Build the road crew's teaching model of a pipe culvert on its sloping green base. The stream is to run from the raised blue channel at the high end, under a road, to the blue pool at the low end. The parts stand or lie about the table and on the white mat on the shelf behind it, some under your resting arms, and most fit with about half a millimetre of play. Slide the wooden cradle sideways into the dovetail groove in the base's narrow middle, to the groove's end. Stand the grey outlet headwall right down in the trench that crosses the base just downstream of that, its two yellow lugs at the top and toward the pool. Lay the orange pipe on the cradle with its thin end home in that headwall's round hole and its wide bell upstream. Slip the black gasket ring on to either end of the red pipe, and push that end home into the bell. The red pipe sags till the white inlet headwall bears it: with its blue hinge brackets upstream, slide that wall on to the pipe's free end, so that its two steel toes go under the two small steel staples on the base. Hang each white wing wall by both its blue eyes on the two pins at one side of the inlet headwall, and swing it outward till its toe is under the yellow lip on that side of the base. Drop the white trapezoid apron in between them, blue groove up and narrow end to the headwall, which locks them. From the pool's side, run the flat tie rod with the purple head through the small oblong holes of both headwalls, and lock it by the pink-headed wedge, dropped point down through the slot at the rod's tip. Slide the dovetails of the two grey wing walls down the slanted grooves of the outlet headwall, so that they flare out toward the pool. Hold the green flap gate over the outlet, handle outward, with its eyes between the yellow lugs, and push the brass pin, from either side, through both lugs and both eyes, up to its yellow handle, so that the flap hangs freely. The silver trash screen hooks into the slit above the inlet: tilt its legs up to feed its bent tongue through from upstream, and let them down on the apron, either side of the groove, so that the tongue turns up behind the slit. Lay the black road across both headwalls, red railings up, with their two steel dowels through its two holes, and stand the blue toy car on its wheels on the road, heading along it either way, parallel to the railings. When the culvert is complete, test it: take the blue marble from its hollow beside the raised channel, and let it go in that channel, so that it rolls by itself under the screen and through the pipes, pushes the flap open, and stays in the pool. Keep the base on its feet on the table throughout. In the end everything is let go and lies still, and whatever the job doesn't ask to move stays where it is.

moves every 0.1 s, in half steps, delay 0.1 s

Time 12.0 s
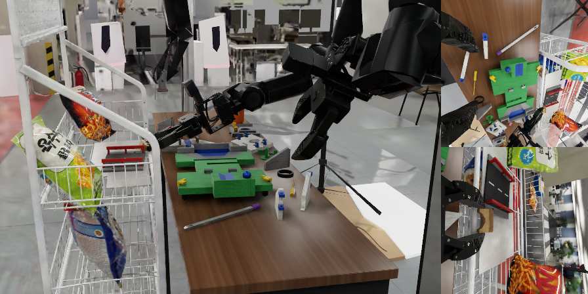C516 R443600586412538472472506596051e580543620 L535570489458577549510451587092e633523430

R502500496500500500488
R502500496500500500488
hold
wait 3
R514472500496500496490
R528442498494500494490
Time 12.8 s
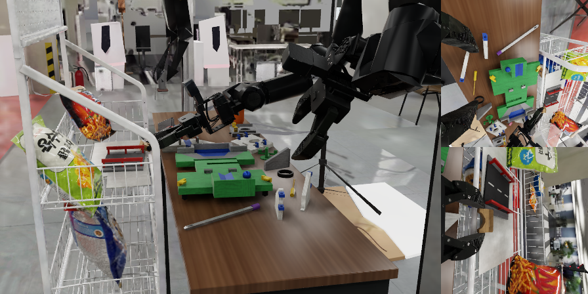C516 R444599586412539472472507596051e581543620 L535570489458577549510451587092e633523430

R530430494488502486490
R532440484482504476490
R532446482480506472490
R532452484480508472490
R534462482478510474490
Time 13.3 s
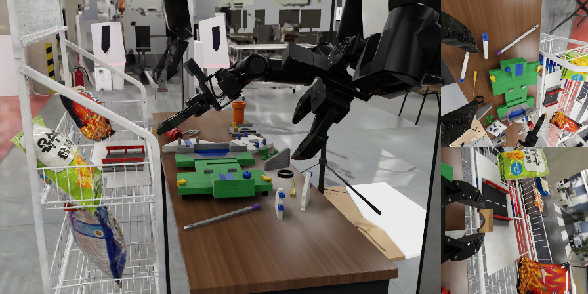C516 R453588582421553469479525595052e586543624 L535570489458577549510451587092e633523430

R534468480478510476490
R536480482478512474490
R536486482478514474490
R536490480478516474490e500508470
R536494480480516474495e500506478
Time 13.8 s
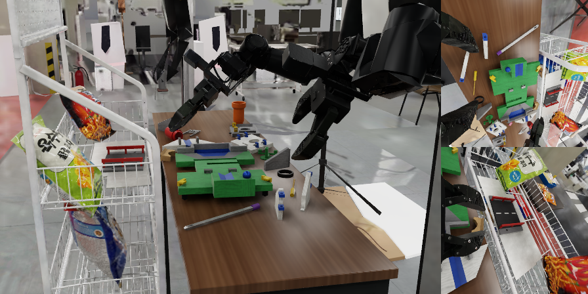C516 R464583576432565465498546589042e585546616 L535570489458577549510451587092e633523430

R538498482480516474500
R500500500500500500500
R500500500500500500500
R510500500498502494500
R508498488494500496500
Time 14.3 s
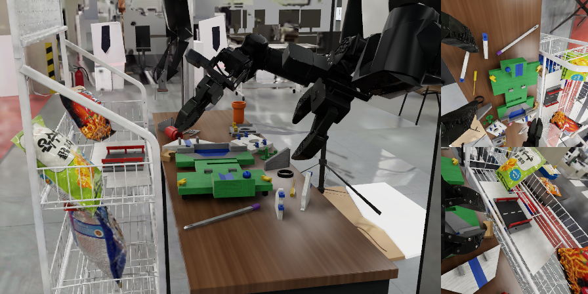C516 R469583574438570465510552585039e586547613 L535570489458577549510451587092e633523430

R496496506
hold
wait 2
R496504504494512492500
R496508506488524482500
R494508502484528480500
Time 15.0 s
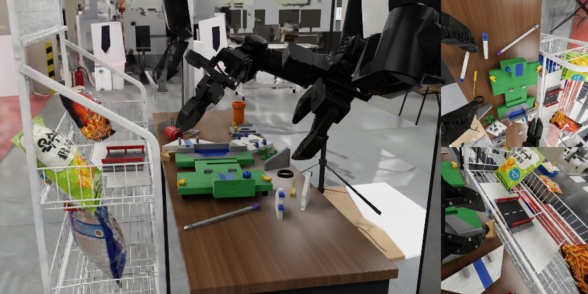C516 R469584574439572466518554582039e585547609 L535570489458577549510451587092e633523430

R492504506484526480500e490498494
R492506506484526480500e492498508
R496514508488526478500
R498512500486526478500
R492506502484526480500e490498490
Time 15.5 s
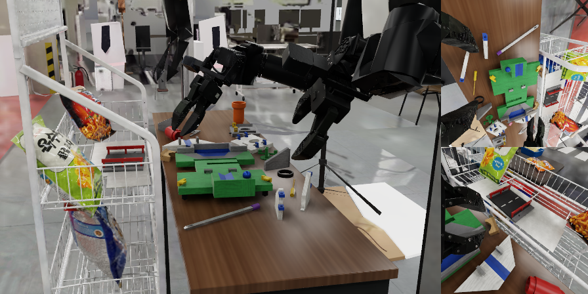C516 R468586576446579470547557567039e582547603 L535570489458577549510451587092e633523430

R492506506484528480500e490496502
R496510506486526478500
R496508498486526480500
R492506502486528480500e488496492
R494506504486528480500e488496500
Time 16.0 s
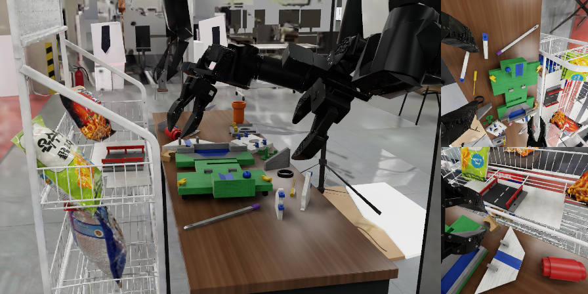C516 R466588578454584472572554544039e579546599 L535570489458577549510451587092e633523430

R496506504488528480500
R496506500488528482500
R494504500488528482500e482494496
R494506504488528480500
R494504504490528480500
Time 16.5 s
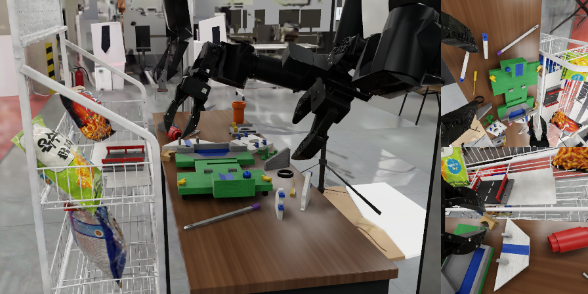C516 R465590580464589473590541515039e575544597 L535570489458577549510451587092e633523430

R494504502488530480500
R494504502488528482500
R496506500488528482500
R496506500488528480500
R496510498492520486500
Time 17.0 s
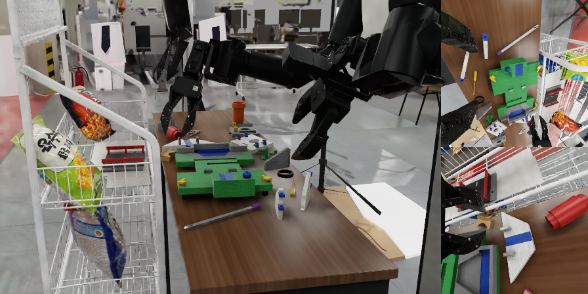C516 R464591582471592473596527489039e569542596 L535570489458577549510451587092e633523430

R496512498494512492500e486494520
R500516498496508494500e490496526
R498518506500508494500
R498516498498508494500
R498510498498506496500
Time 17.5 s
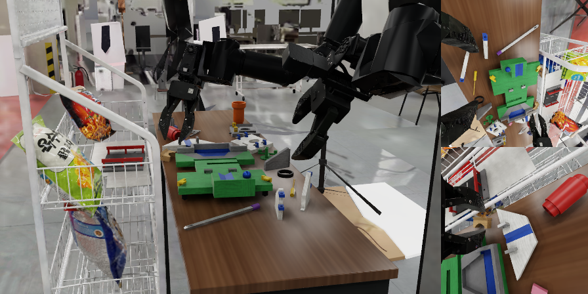C516 R463594582476593472596519478039e566540598 L535570489458577549510451587092e633523430

R500504498e496498522
Re498498524
R500502504
hold
hold
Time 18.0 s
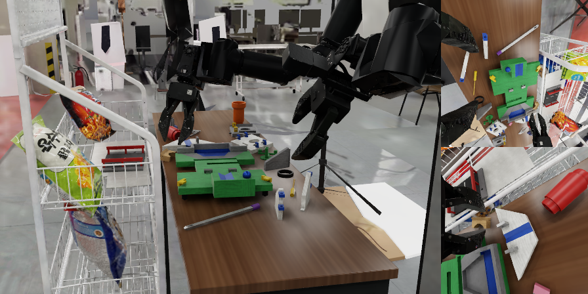C516 R463595582476593472596517476039e565539600 L535570489458577549510451587092e633523430

hold
hold
R498514494500500500504
R498524490
R500520490
R500516488e494496524
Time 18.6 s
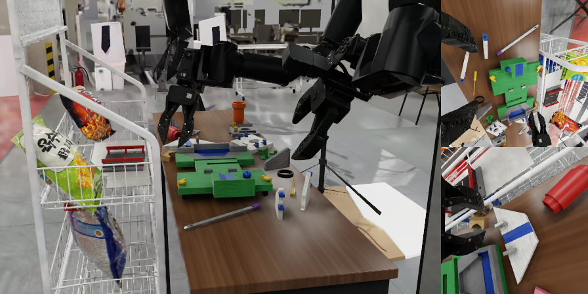C516 R463598581476593472595517476042e565539600 L535570489458577549510451587092e633523430

R496514490e492494532
R500518498
R500514492
R498514494
R498514492e490492522
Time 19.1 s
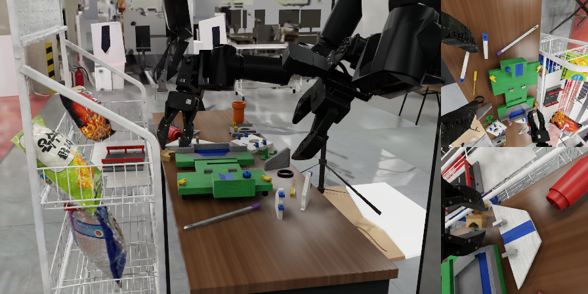C516 R462602579476593472595517476042e564538604 L535570489458577549510451587092e633523430

R498512492e490490530
R500506502502500498467
R500502496500500498467
R502502500500500500475
R502502500500500500483
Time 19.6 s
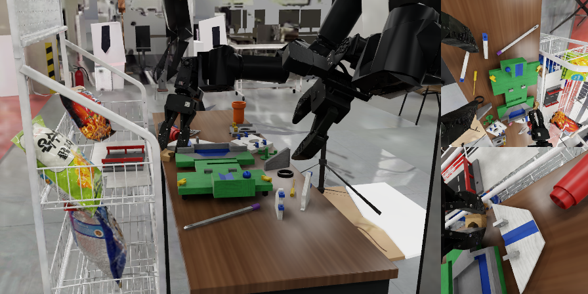C516 R462603578476593471595517476028e562537607 L535570489458577549510451587092e633523430

R502502500500500500483
R502502500500500500483
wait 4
R502472500
R502440500
R520428494504490514490
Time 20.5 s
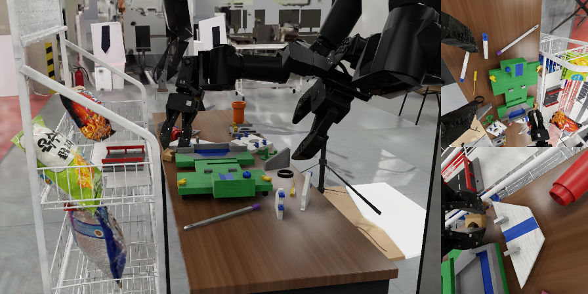C516 R464599578477593471596515475028e565538609 L535570489458577549510451587092e633523430

R546436484510480524490e560522564
R560462476512474524490e564518572
R548468470514472526490
R534476466514470522490
R524484468514470520490
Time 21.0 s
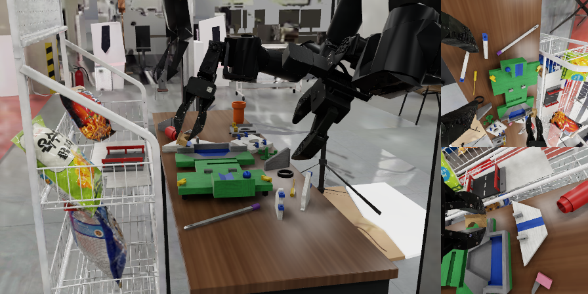C516 R475589573465590474593536498028e575541620 L535570489458577549510451587092e633523430

R514484472516470520490
R518488472516470520490e508488540
R516486470514470520490e506486540
R518488470516470518490
R518488468516470518490
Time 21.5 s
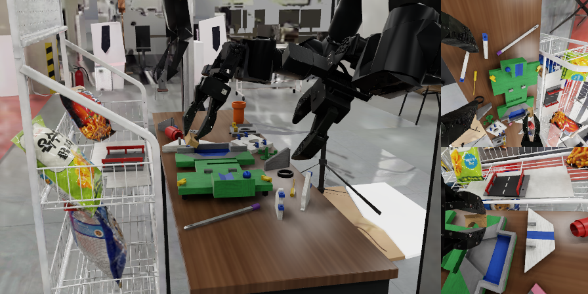C516 R478587567457587476584548524028e579540628 L535570489458577549510451587092e633523430

R518488470516470520490
R518488470516470520490
R518488468514470518490
R516486468516470520490
R514488472518472520490
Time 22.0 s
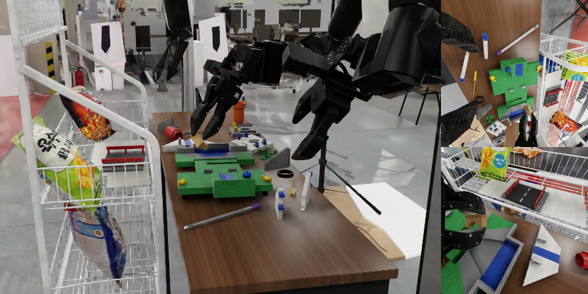C516 R483585560449583476566555551028e580538633 L535570489458577549510451587092e633523430

R516490470520476522490
R510488470520478524490
R510490468522480524490
R506492472524484524490
R508494470524484524490
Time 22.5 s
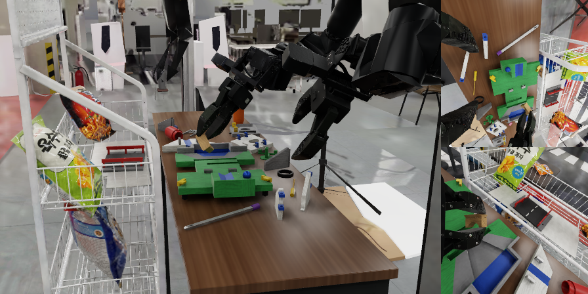C516 R486583554437575481543554572028e580537635 L535570489458577549510451587092e633523430

R508494470524484524490
R508496474524486524490
R508496472524486524490
R508496472524486524490
R506496472524486524490
